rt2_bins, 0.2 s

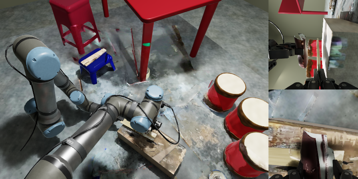R 506 -113 172, -4 -3 -100, 54 -84 0, 52. L 413 28 110, 58 -81 7, -1 -9 -100, 5. Camera 260 -400 1034, 29 51 -81, 87 -49 0

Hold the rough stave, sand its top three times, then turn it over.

0 128 128 134 129 126 128 219 128 128 136 136 131 128 254
